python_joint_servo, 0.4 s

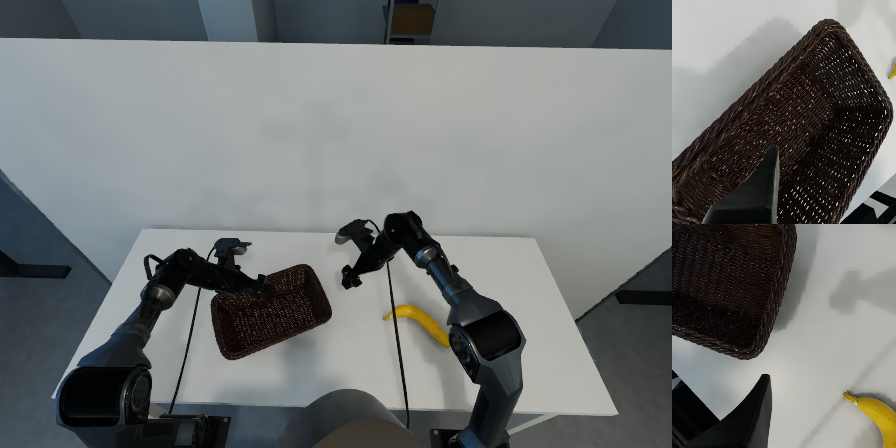R joints 25 107 -97 17 73 -24, 352 -63 189, 5 33 -94, 73 -66 -19, 100. L joints 0 83 -59 -36 61 29, 303 200 174, 24 -48 -84, -29 -87 41, 100. Camera -103 -15 902, 65 2 -76, 4 -100 1
right.servo_j([0.442, 1.862, -1.701, 0.290, 1.272, -0.414])
right.gripper.move(0.100)
left.servo_j([-0.001, 1.449, -1.027, -0.620, 1.070, 0.513])
left.gripper.move(0.100)

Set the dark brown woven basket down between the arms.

right.servo_j([0.369, 1.795, -1.523, 0.282, 1.191, -0.561])
left.servo_j([0.086, 1.377, -0.931, -0.616, 1.071, 0.457])
left.gripper.move(0.083)
